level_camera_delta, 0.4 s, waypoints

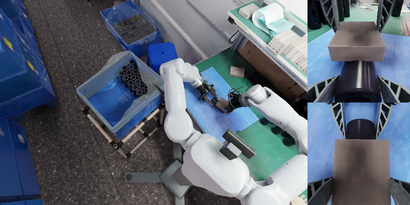R 453 983 458, -25 94 23, 67 -1 74, 62. L 399 1024 505, 68 41 -61, -67 1 -74, 51. Camera 1055, 0 90 44, 100 0 0

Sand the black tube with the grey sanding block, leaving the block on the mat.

R492500507499500500459 L500500500500500500460
